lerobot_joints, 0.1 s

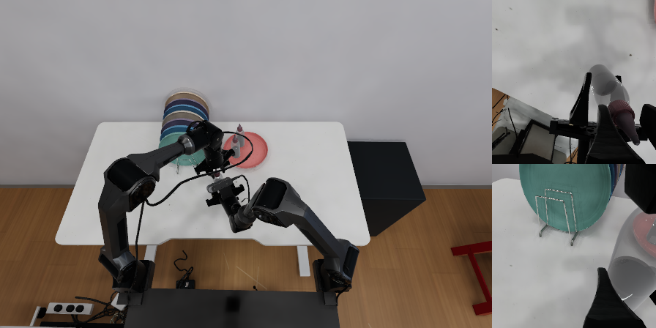R joints 62 134 -55 43 -57 -13, 318 62 104, 82 40 -41, 44 -90 1, 37. L joints -38 115 -89 2 68 -72, 321 62 192, 0 0 -100, 54 -84 0, 34. Camera -152 -47 1011, 53 1 -85, 0 -100 -1
{"right_j1.pos": 62.5, "right_j2.pos": 134.5, "right_j3.pos": -55.1, "right_j4.pos": 43.4, "right_j5.pos": -56.8, "right_j6.pos": -13.1, "right_grip.pos": 37, "left_j1.pos": -38.4, "left_j2.pos": 114.7, "left_j3.pos": -89.5, "left_j4.pos": 2.5, "left_j5.pos": 67.5, "left_j6.pos": -71.8, "left_grip.pos": 34}

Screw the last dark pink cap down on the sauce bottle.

{"right_j1.pos": 62.5, "right_j2.pos": 134.5, "right_j3.pos": -55.1, "right_j4.pos": 43.4, "right_j5.pos": -56.8, "right_j6.pos": -13.1, "right_grip.pos": 0, "left_j1.pos": -38.4, "left_j2.pos": 114.7, "left_j3.pos": -89.5, "left_j4.pos": 2.5, "left_j5.pos": 67.5, "left_j6.pos": -71.8, "left_grip.pos": 32}
